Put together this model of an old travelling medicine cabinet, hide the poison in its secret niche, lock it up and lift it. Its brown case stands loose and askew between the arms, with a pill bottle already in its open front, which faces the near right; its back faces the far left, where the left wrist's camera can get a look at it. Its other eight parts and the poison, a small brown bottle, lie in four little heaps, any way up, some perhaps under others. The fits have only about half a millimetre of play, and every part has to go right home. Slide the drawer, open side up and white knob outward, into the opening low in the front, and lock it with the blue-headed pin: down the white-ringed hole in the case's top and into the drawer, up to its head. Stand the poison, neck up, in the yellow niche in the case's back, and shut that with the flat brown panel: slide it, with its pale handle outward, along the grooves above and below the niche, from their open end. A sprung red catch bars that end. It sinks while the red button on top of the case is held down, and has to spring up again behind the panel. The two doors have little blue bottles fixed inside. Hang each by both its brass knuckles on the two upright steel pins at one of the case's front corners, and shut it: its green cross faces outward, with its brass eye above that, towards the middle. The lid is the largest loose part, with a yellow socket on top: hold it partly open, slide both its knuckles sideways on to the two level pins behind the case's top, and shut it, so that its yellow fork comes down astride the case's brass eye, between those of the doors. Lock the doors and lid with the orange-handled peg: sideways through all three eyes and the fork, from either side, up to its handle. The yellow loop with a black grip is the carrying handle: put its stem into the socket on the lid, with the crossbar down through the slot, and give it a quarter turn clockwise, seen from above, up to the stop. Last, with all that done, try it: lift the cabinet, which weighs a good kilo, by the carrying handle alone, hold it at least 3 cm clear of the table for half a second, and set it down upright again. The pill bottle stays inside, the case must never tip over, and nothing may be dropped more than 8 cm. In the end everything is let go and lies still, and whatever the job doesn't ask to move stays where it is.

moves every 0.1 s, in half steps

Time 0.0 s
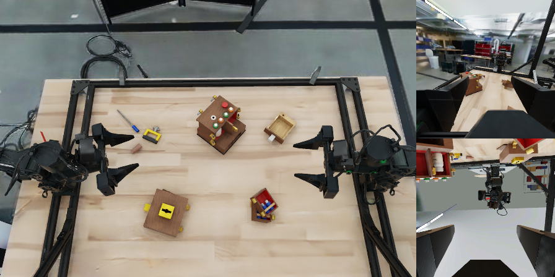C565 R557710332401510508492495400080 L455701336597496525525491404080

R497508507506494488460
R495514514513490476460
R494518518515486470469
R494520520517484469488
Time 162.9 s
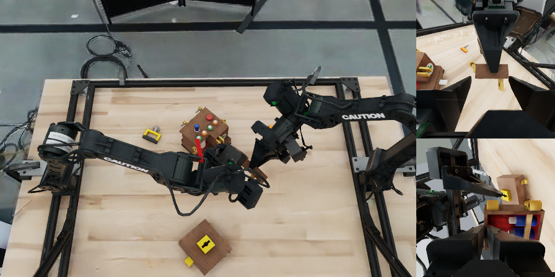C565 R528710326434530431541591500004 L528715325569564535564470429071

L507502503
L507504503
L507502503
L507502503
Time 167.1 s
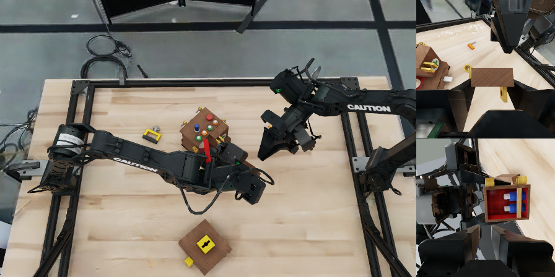C565 R534707333434529431541591500014 L527721329560569540573473437053

L476514512496484509490
L477514514496484509490
L478514511496484509490
L477512514496484509490
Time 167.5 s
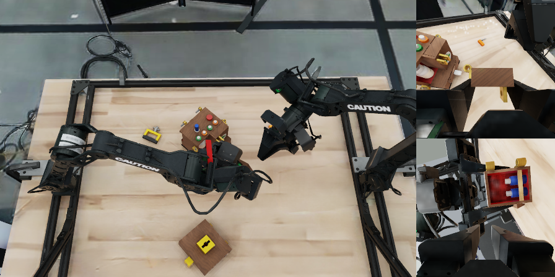C565 R534707333434529431541591500014 L522724332551574545581477446053

L477514514494482510490
L477514514494482510490
L477514514496482509490
L476514512496484511490
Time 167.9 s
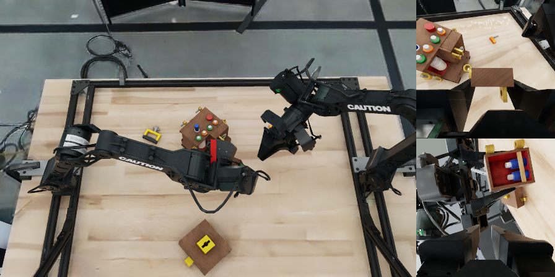C565 R534707333434529431541591500014 L517726335540578548589481457053

L476512512496484509490
L475514514496482509490
L477512514496482509490
L477512514496484509490
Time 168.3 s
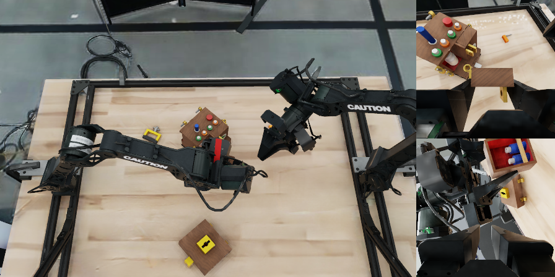C565 R534707333434529431541591500014 L512729337528582551594487469053

L476514512496484509490
L478512511496484509490
L485508508496490507490
L487506507497490505490
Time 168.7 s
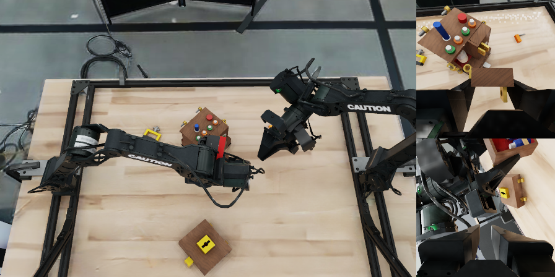C565 R534707333434529431541591500014 L508730339519584551597491478053

L485510508497490505490
L483510508497490507490
L485508508497490507490
L487508507497490507490
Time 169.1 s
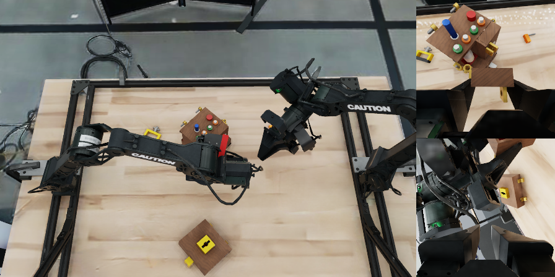C565 R534707333434529431541591500014 L505732341511585551599496485053

L489506505497490505490
L491506504499492502490
L491504506
L491504506499498502490
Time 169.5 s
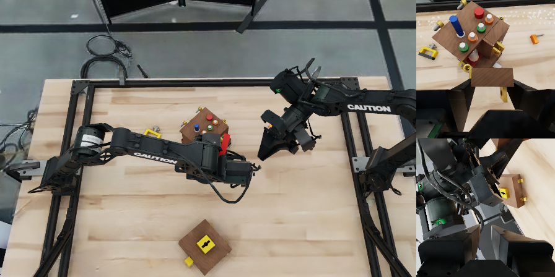C565 R534707333434529431541591500014 L503733342507586551599497490053

L491500506
L493500506
L493502506500498500490
L493502506500496500490
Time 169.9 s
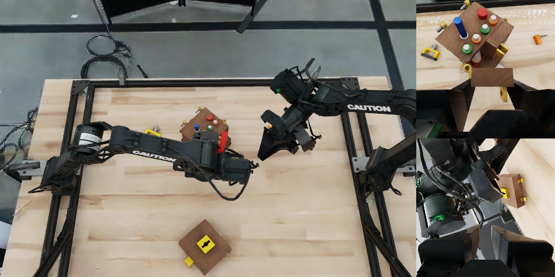C565 R534707333434529431541591500014 L501734343506586550600498491053

L493500504
L493502504499498502490
L493502504
L493500506499498502490
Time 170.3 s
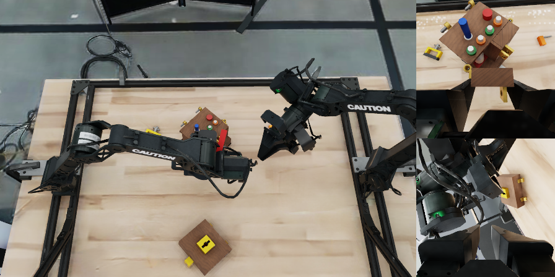C565 R534707333434529431541591500014 L500734344504587550600499493053

L493502506
L495500505
L495502503500498500490
hold
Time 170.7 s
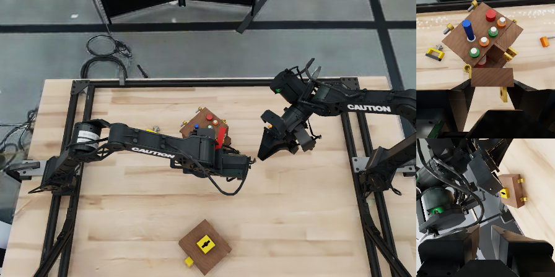C565 R534707333434529431541591500014 L499734345503587550600500494053

hold
hold
hold
L502502500500500498490
L504506501501498496490
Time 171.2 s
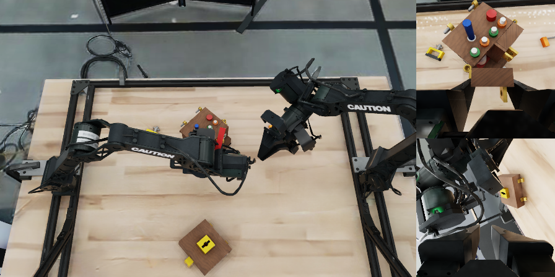C565 R534707333434529431541591500014 L499734345503587550600499495053

L502506500
L500506500
hold
L500504502
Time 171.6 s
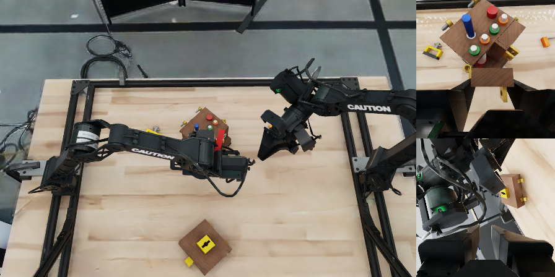C565 R534707333434529431541591500014 L499735345504586550600498495053

hold
L500504500
L500504500
L500506500
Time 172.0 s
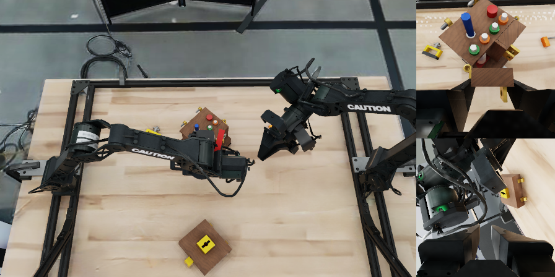C565 R534707333434529431541591500014 L499736345504586550600498495053

L500506502
L500506502
L500506500
L500506500
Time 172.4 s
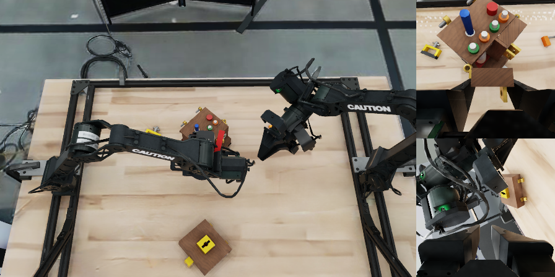C565 R534707333434529431541591500014 L499737345504586550600498495053

L502506501
L500508502
L500508500
L500500500
